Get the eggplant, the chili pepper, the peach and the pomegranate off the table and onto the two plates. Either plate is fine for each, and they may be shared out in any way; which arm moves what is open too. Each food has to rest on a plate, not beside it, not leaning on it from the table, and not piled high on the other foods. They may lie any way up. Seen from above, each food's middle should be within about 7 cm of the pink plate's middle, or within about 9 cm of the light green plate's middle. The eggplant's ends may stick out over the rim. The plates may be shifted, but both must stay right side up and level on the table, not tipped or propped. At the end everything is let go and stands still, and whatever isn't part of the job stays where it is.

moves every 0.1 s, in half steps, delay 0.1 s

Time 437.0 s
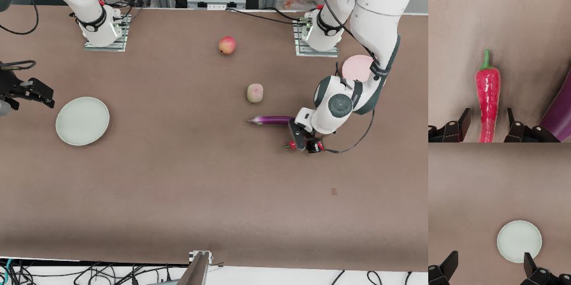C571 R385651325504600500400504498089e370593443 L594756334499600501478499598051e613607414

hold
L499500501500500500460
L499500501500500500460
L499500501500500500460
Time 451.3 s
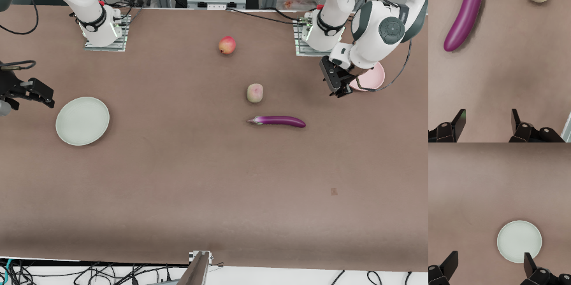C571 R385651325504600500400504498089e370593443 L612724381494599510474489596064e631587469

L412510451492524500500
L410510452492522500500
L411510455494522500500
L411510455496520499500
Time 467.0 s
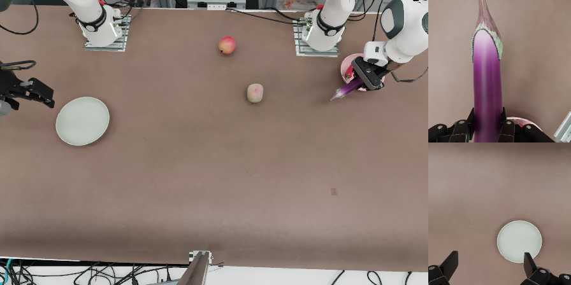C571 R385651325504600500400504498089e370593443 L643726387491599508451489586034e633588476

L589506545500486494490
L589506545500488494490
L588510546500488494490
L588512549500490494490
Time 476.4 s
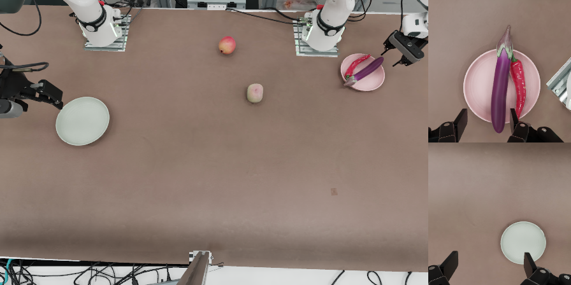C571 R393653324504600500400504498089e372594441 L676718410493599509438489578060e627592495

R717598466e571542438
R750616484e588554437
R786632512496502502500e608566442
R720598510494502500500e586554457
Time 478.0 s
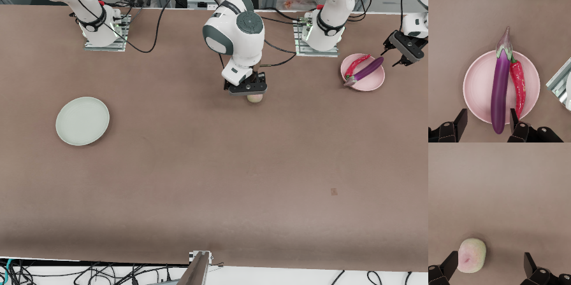C571 R533725379509600498400509497089e426626438 L675718410492599508438488578060e627592495

R580564588e543546527
R550540549e527532515
R526516510
R509502487
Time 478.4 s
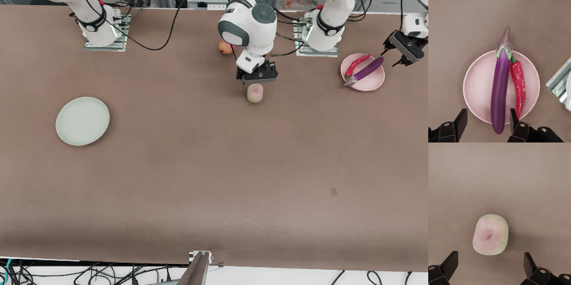C571 R542733392509600498400509497089e431631442 L676718410492599508438488578060e627592495

R505498480
R504500484
R502502489
R503504491
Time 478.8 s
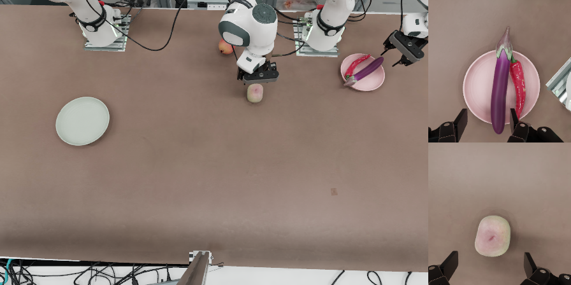C571 R543733391510599497401510497089e432632442 L676718410492599508438488578060e627592495

R503504491
R503504491
R503504491
R504504493
R504504496
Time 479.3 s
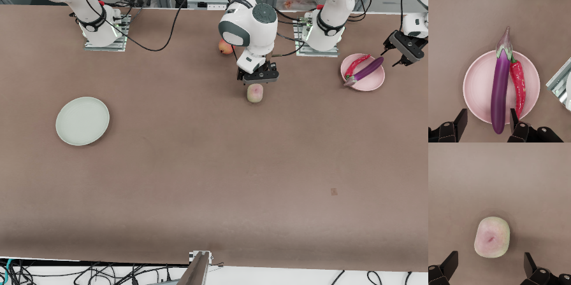C571 R542733391510599496400509497089e432632442 L676718410492599508438488578060e627592495

R506502497
R504502498
R504502498
hold
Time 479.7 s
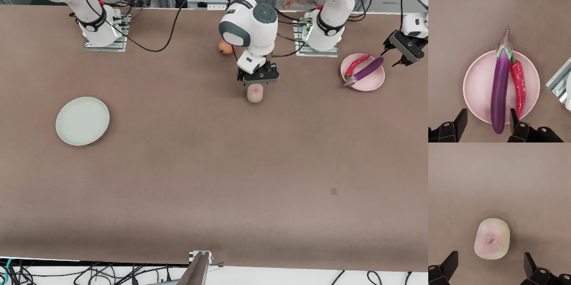C571 R542733390510599496400509497089e432633442 L676718410492599508438488578060e627592495

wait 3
R507528501501506499500
R513554501501510499500
R513552501501510499500
R513558501501510499500
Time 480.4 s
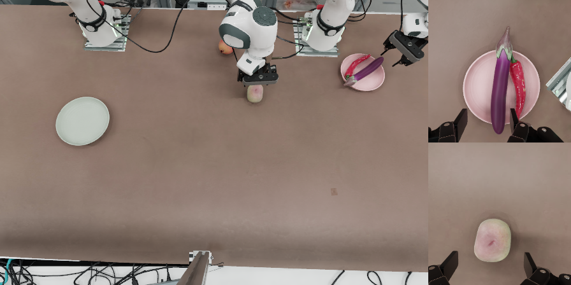C571 R543737390510599496400510500089e433634442 L676718410492599508438488578060e627592495

R511554500501510499500
R511548500501508499500
R508536500501506499500
R507530501
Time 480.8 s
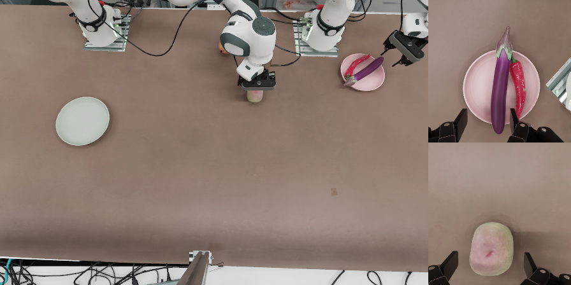C571 R544746390510599496401510505089e435640441 L676718410492599508438488578060e627592495

R506524503
R504520501
R504518501
R503516503
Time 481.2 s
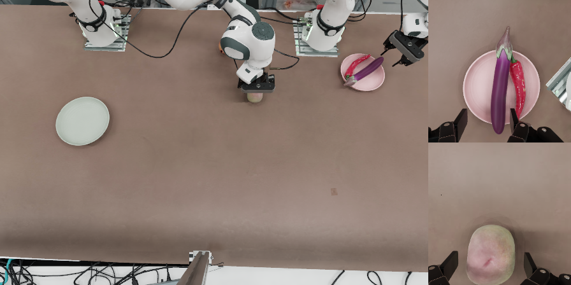C571 R544750390510599496401510506089e436643440 L676718410492599508438488578060e627592495

R503518503
R503516503
R503512503
R504506501
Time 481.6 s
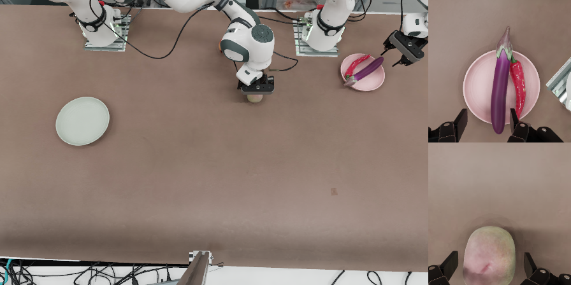C571 R544752390510599496401510506089e436644440 L676718410492599508438488578060e627592495

hold
hold
hold
hold
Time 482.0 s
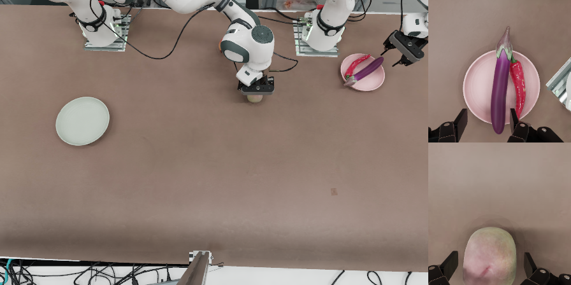C571 R545753390510599496401510506089e436644440 L676718410492599508438488578060e627592495

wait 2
R500500503501502499460
R500500503501502499460
R500500503500502500460
R499500501500500500460
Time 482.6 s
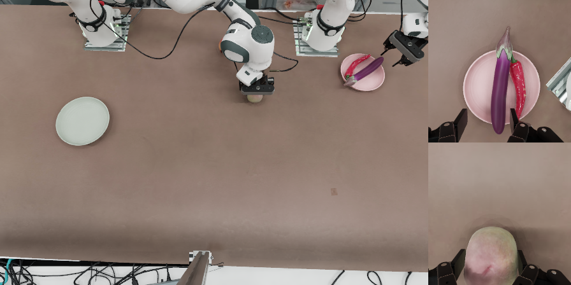C571 R545753390510599496401511506063e436644440 L676718410492599508438489578060e627592495

R497502503500500500460
R497502503500500500460
R497486503500500500460
R497470503
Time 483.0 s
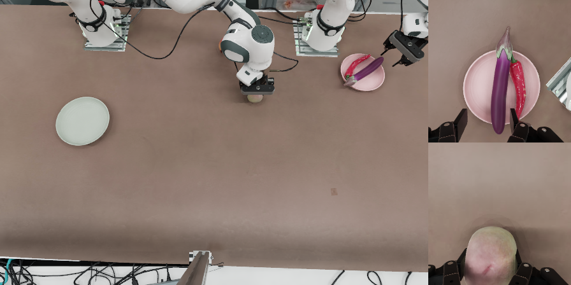C571 R545753390510599496401511506062e436644440 L676718410492599508438489578060e627592495

R497442503
R494414503
R489424506
R483442509
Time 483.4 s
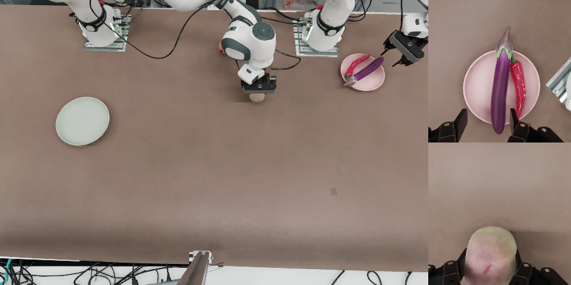C571 R547747389512599495401512506062e436643440 L676718410492599508438489578060e627592495

R482466511
R479484511
R482492511
R482494511
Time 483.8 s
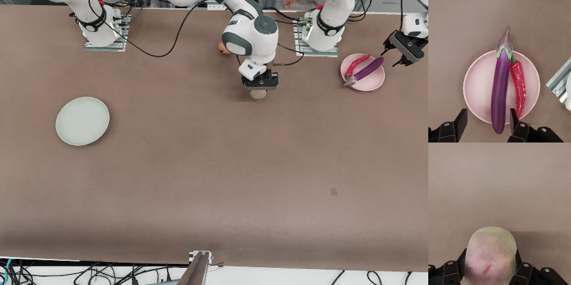C571 R547742389512599495401512506062e435641441 L676718410492599508438489578060e627592495

R483494509
R483494509
R483494509
R483494509
R483494509
R483492509
R483492509
R485492508
R486492506
R486492506
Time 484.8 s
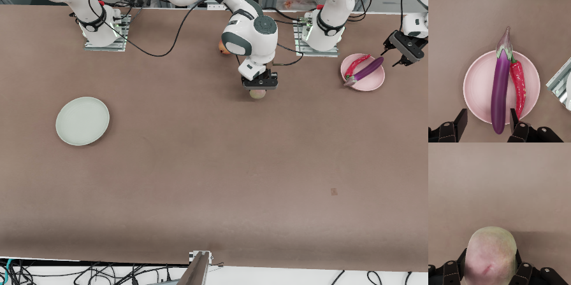C571 R546742390511599496401512507062e435640441 L675718410492599508438489578060e627592495

R487492505
R487492505
R487492505
R487492505
R487492505
R489492506
R492494503
R494498503
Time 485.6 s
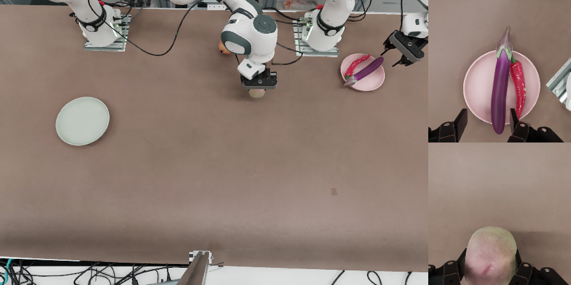C571 R545742390511599496401511507062e434639441 L676718410492599508438489578060e627592495

hold
hold
hold
hold
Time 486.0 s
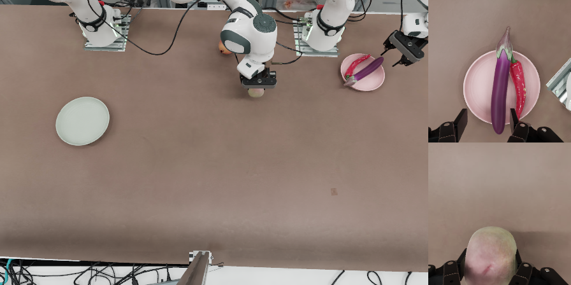C571 R544741390510599496401510507062e434638441 L676718410492599508438489578060e627592495

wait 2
R483484495
R463470490
R430446484
R404428480
R382412478
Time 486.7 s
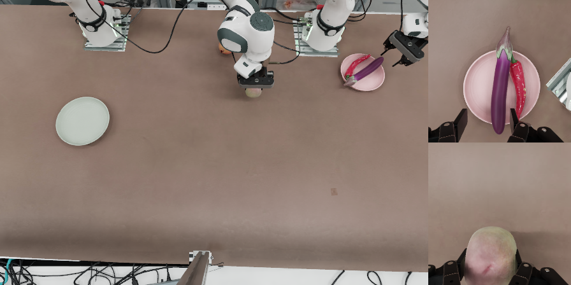C571 R540738389510599495401510507062e431632442 L676718410492599508438489578060e627592495

R368404478
R362400481
R362402484
R364406485
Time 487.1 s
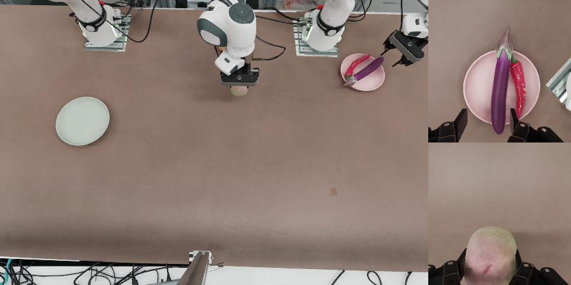C571 R522724383509599496401509508062e419616443 L676718410492599508438489578060e627592495

R365410484
R383428487
R401442490
R415456492
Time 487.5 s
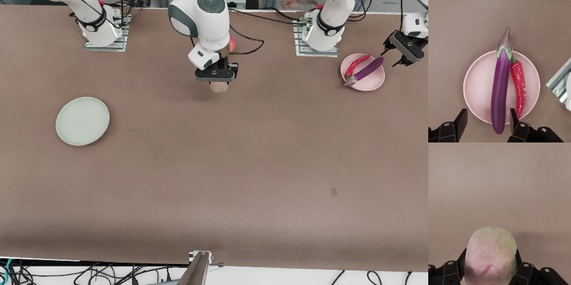C571 R502711379509600496401509508062e405602447 L676718410492599508438489578060e627592495

R423466492
R425470487
R426472483
R424472482
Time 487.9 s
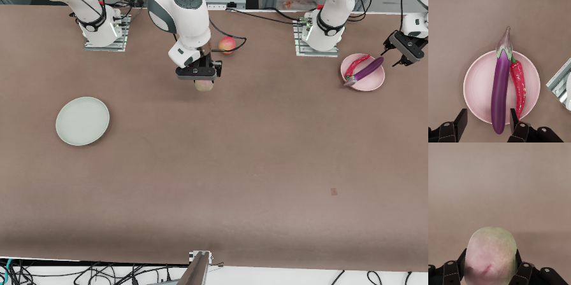C571 R489706378509600497401509509062e396596450 L676718410492599508438489578060e627592495

R423474480497496497490
R423478480497496497490
R424482479497494497490
R424486479496494496490
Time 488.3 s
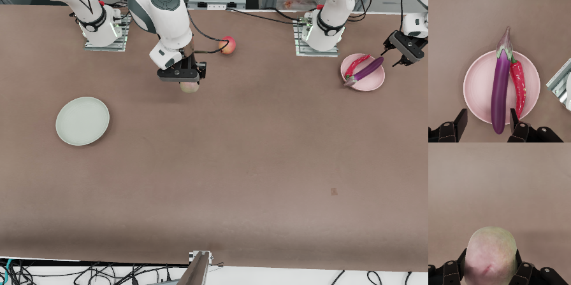C571 R476704375508600497401509509062e388593453 L676718410492599508438489578060e627592495

R426490477496494496490
R426494477496496496490
R426496477496496496490
R425498474496496496490
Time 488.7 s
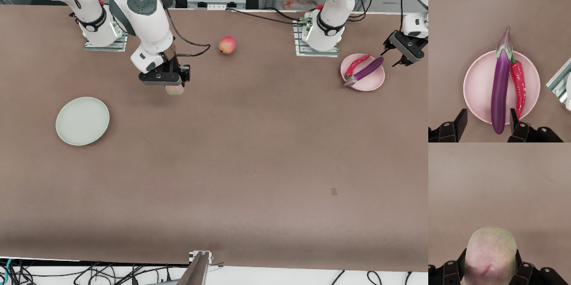C571 R461705372508600498401508509062e381591455 L676718410492599508438489578060e627592495

R427500473496496496490
R427500473496494496490
R427500473494494495490
R428500472494494495490
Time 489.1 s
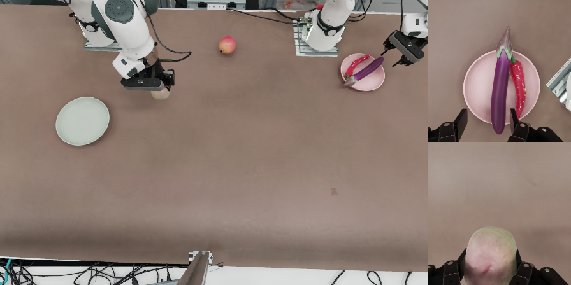C571 R449707370509600498401509509062e377590457 L676718410492599508438489578060e627592495

R427500473493496496490
R427498473494496497490
R427498470494496497490
R425498469494494497490
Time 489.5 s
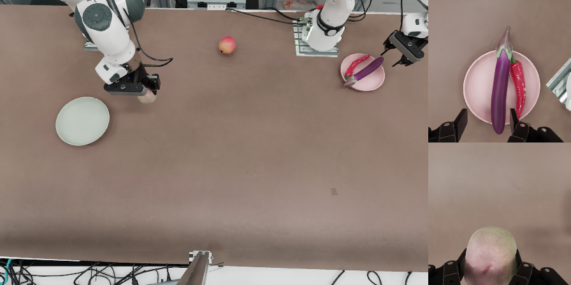C571 R436709367509600499401509509062e373589458 L676718410492599508438489578060e627592495

R425498466493494499490
R425498466491494497490
R425496466491496497490
R424496465493496499490
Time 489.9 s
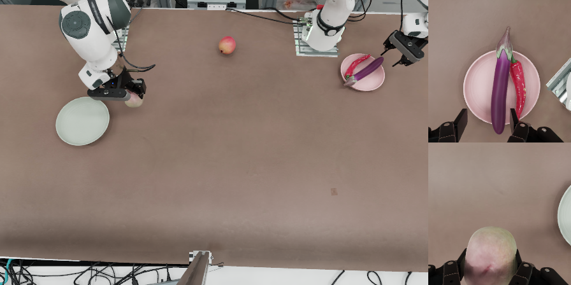C571 R424712365510600499401510509062e369588459 L676718410492599508438489578060e627592495

R422496466493496499490
R422496463493494499490
R422496463492494500490
R421496462492494500490
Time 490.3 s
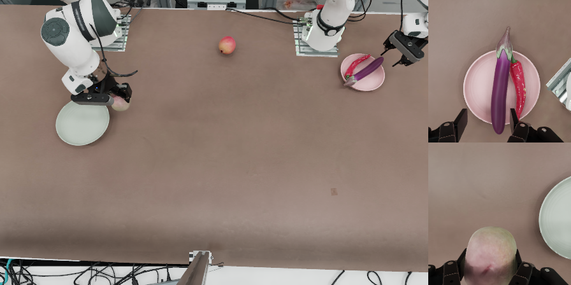C571 R411714362510599500401510509062e367588460 L676718410492599508438489578060e627592495

R421496462492494500490
R419496461492494500490
R419496461492494500490
R419496458492496500490
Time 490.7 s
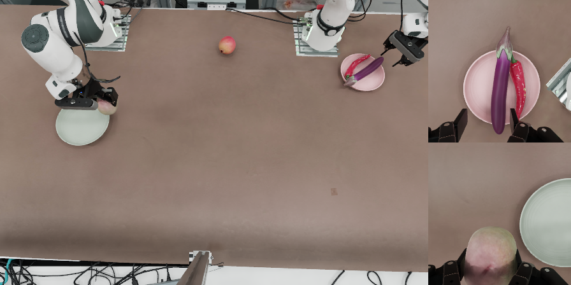C571 R398716360511599499401511509062e365588459 L676718410492599508438489578060e627592495

R419496458492496500490
R421500456492496500490
R421504456493494502490
R420512453493494502490
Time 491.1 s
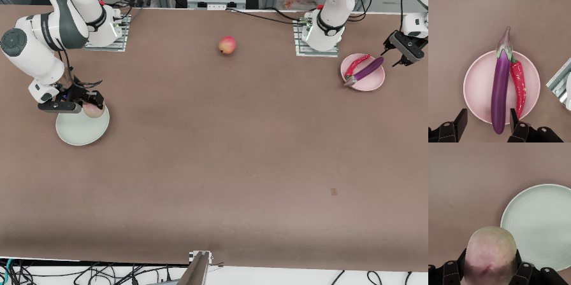C571 R386718357512599499401512509062e363588459 L676718410492599508438489578060e627592495

R419520452494496503490
R419534449493496505490
R419546446495496506490
R422560446495496509490
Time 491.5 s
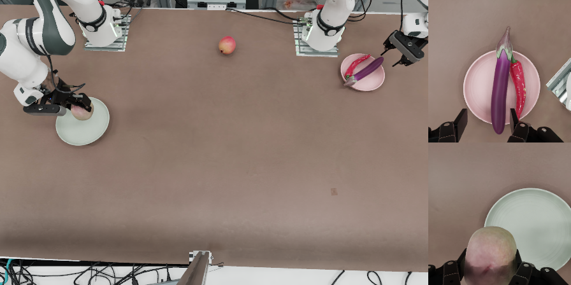C571 R373721355514599498401514509062e363589456 L676718410492599508438489578060e627592495

R426568448495494509490
R434578447496494510490
R441584448496494510490
R456562451497494509490
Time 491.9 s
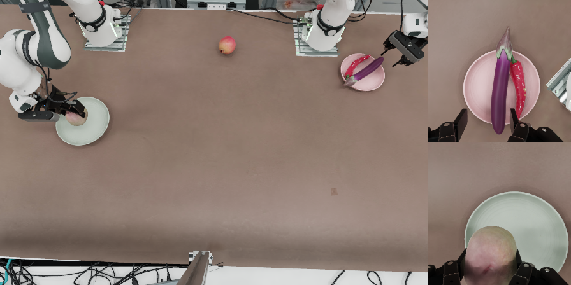C571 R364731354514599497402515509062e366591449 L676718410492599508438489578060e627592495

R464560450497494509490
R473554450497494509490
R480552451496494507490
R483550454496494507490
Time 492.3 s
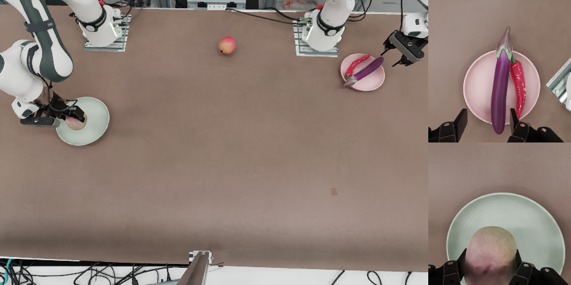C571 R361739353513599497401514510062e370594441 L676718410492599508438489578060e627592495

R487546455496494507490
R488540457496492507490
R491534456497492506490
R493530458497492506490
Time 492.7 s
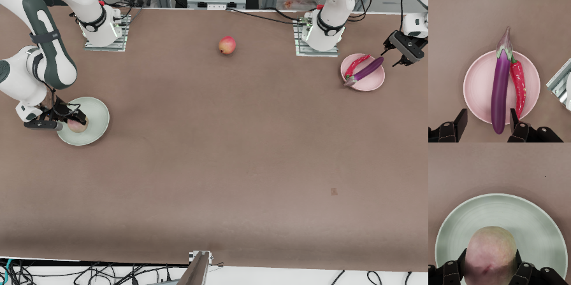C571 R360745353513599497401513509062e372596437 L676718410492599508438489578060e627592495

R493528458497494506490
R493528458496494504490
R494526459496494504490
R493522461496492504490
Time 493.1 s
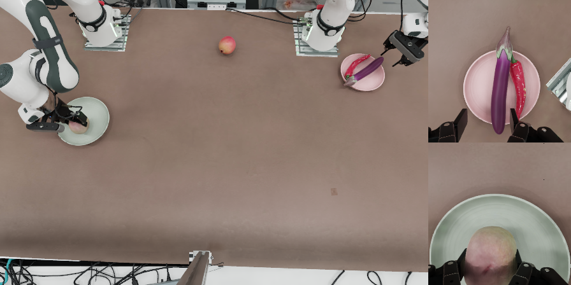C571 R359747353512599497401513510062e373597435 L676718410492599508438489578060e627592495

R493518461496492504490
R496514461496494504490
R496512461496494504490
R497510462496494504490
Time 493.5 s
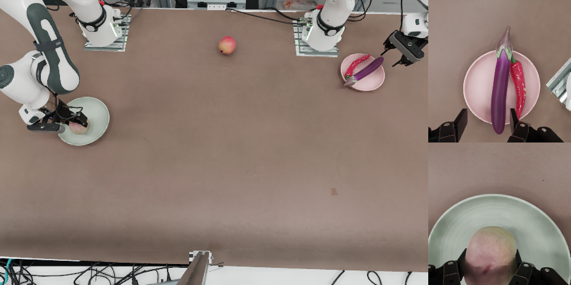C571 R359748352512599497401513509062e374598433 L676718410492599508438489578060e627592495

R497510462496494504490
R497510462496494504490
R497510462496494504490
R497510462496494504490
R497510468499494504490
R496510477
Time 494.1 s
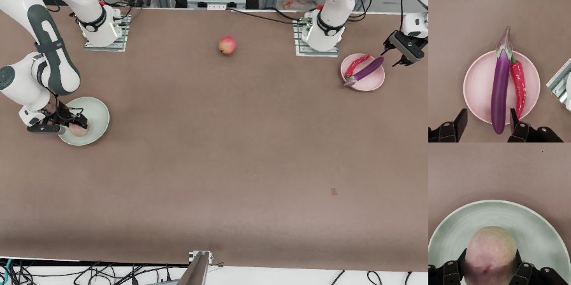C571 R359749350512599496401512508062e374599432 L676718410492599508438489578060e627592495

R495508487
R497502494
hold
R500496500
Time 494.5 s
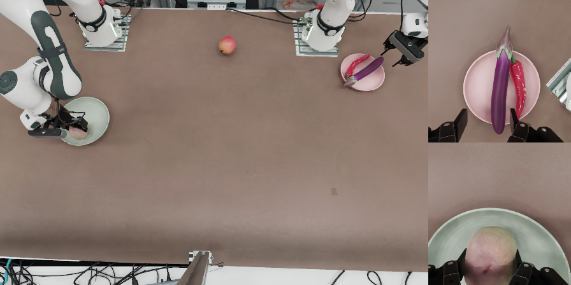C571 R359750348510599496401510507062e375600430 L676718410492599508438489578060e627592495

R500496500
R500496500
R500496500
R500496500
R500496500
R501496501
R500496503
R500496503
R500496503
R500496503500500500527
R502496504500500500527
R502494504500500500527
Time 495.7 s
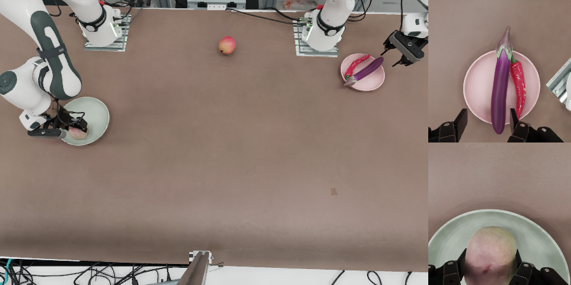C571 R358750347510599496401510507068e375600430 L676718410492599508438489578060e627592495

R502494504500500500521
R502478504500500500509
R502464504
R507434507
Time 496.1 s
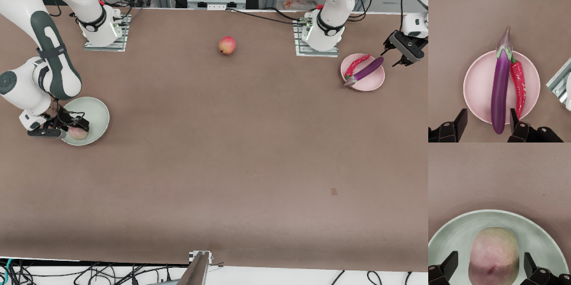C571 R358750347510599496401510506089e375600430 L676718410492599508438489578060e627592495

R512404514
R532370530
R554348545
R580360566500502494500
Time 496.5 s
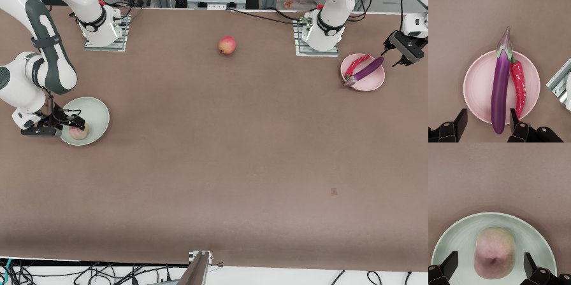C571 R358739345507600496400508505089e372596437 L676718410492599508438489578060e627592495

R598382585500502494500
R598420594500502494500
R594450593
R588470587
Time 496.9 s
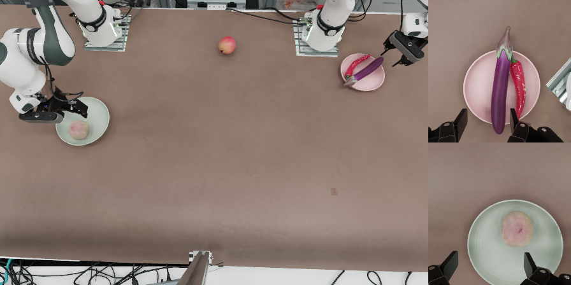C571 R370723352508600496401508506089e365590453 L676718410492599508438489578060e627592495

R584480580
R581486578
R581486575501502501500
R581488575
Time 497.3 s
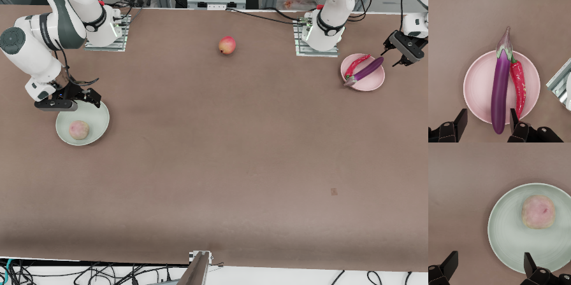C571 R383721362509600497401509506089e361588461 L676718410492599508438489578060e627592495

R581488575
R579490576
R576492576
R575492575
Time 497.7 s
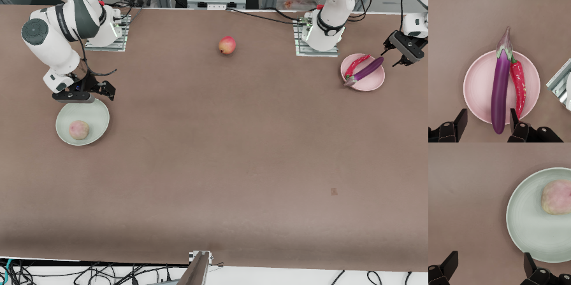C571 R394721368508600498401508506089e361588465 L676718410492599508438489578060e627592495

R574494574
R575494572497502500500
R575496569
R575496569496502502500
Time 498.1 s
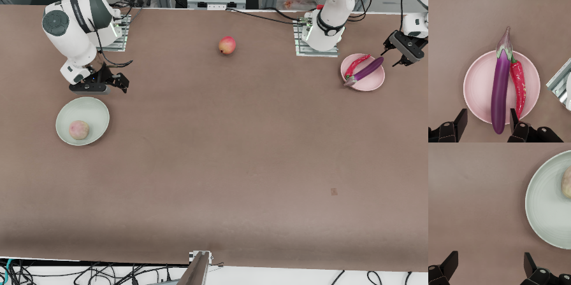C571 R405721377508600499400508506089e361587467 L676718410492599508438489578060e627592495

R573498568
R573496568
R570496568497502500500
R570496568
